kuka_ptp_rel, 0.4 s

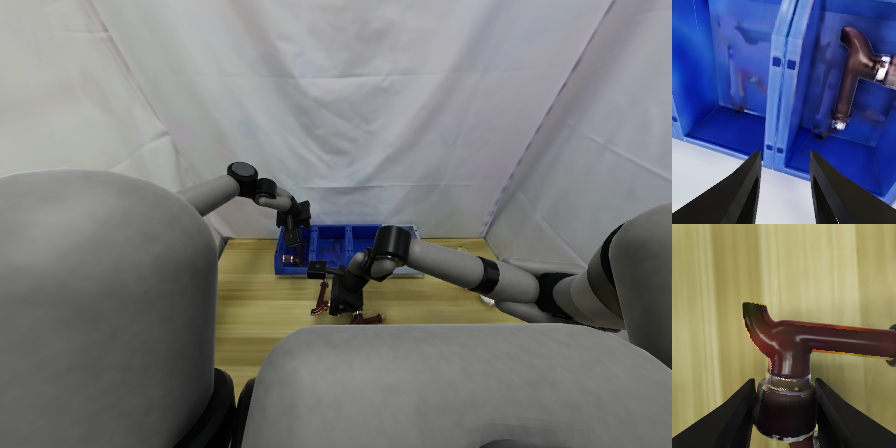R joints -24 35 -64 -133 14 74 -34, 273 66 98, -23 45 -86, 96 -7 -29, 37. L joints -40 51 -42 -95 -52 -54 -50, 502 160 137, 12 -27 -96, -10 95 -28, 30. Torso joints 630. Base. Camera 66 58 617, 69 0 -72, -1 -100 -1

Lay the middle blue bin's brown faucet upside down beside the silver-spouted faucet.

R: PTP_REL {A1 -3.22, A2 -5.41, A3 -7.18, A4 7.53, A5 0.97, A6 -0.12, A7 6.82}
R: GRIP(0.0)
L: PTP_REL {A1 -0.63, A2 1.71, A3 -1.87, A4 -3.89, A5 -5.83, A6 1.74, A7 -3.14}
L: GRIP(30.1)
